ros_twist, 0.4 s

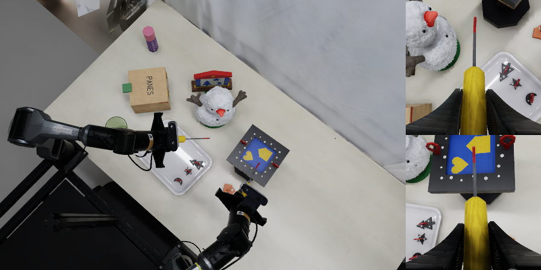R 301 -291 251, 52 22 -82, 15 -97 -16, 22. L 284 -16 260, 50 -22 -84, -70 -67 -23, 22. Camera 170 -243 1273, 18 16 -97, 67 -74 0

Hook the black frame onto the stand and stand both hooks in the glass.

right_twist: {linear: {x: 0.000, y: 0.120, z: 0.001}, angular: {x: 0.36, y: 0.27, z: -0.10}}
right_gripper: {position: 0.000}
left_twist: {linear: {x: -0.025, y: 0.110, z: 0.004}, angular: {x: 0.24, y: -0.02, z: -0.40}}
left_gripper: {position: 0.000}
